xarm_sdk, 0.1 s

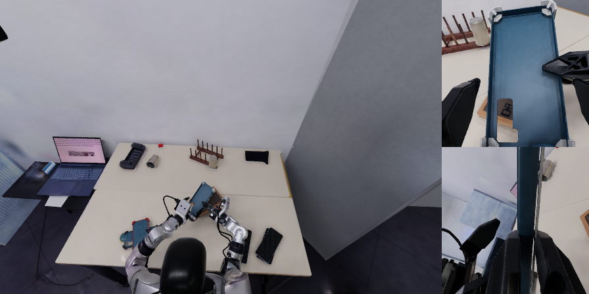R 367 -14 164, 66 75 -2, 33 -32 -89, 13. L 356 33 182, 79 -54 -28, -58 -81 -10, 82. Camera -101 -68 1036, 70 -3 -71, -2 -100 2
right.set_servo_cartesian([367.5, -13.7, 164.4, -91.5, -27.1, -40.5])
right.set_gripper_position(130)
left.set_servo_cartesian([355.7, 32.8, 182.0, -160.1, -72.8, -55.0])
left.set_gripper_position(843)

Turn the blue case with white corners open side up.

right.set_servo_cartesian([367.5, -13.7, 164.4, -91.5, -27.0, -40.4])
right.set_gripper_position(5)
left.set_servo_cartesian([356.6, 30.5, 173.4, -158.7, -71.8, -55.4])
left.set_gripper_position(850)
